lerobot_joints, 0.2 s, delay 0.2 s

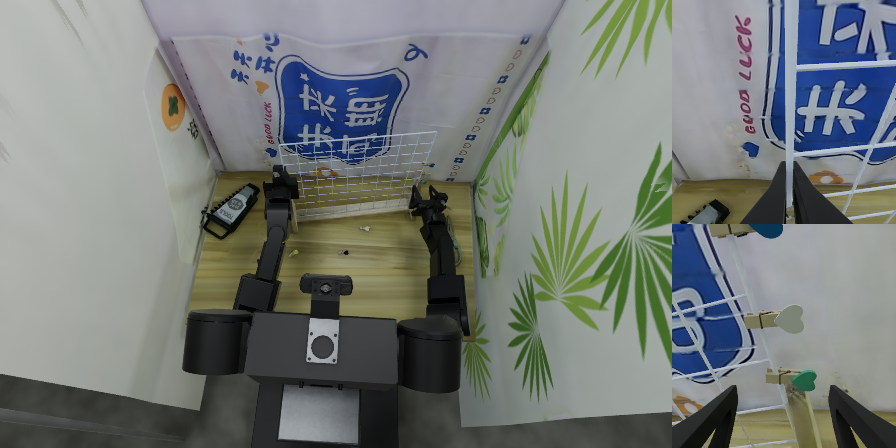R joints -25 19 10 -52 -33 20 -13, 621 -287 223, 98 21 5, 22 -94 -25, 61. L joints 19 -1 -11 97 -1 14 -35, 568 169 364, 99 6 -14, 6 -100 0, 4. Camera -138 -29 1365, 47 2 -88, 6 -100 1
{"right_j1.pos": -25.4, "right_j2.pos": 19.2, "right_j3.pos": 9.5, "right_j4.pos": -51.6, "right_j5.pos": -32.8, "right_j6.pos": 19.9, "right_j7.pos": -12.5, "right_grip.pos": 61, "left_j1.pos": 19.4, "left_j2.pos": -1.4, "left_j3.pos": -11.4, "left_j4.pos": 96.8, "left_j5.pos": -1.1, "left_j6.pos": 14.2, "left_j7.pos": -34.6, "left_grip.pos": 4}

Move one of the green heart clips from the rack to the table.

{"right_j1.pos": -28.5, "right_j2.pos": 18.6, "right_j3.pos": 10.2, "right_j4.pos": -46.6, "right_j5.pos": -32.4, "right_j6.pos": 20.7, "right_j7.pos": -13.7, "right_grip.pos": 62, "left_j1.pos": 19.4, "left_j2.pos": -1.4, "left_j3.pos": -11.4, "left_j4.pos": 96.8, "left_j5.pos": -1.1, "left_j6.pos": 14.2, "left_j7.pos": -34.6, "left_grip.pos": 0}
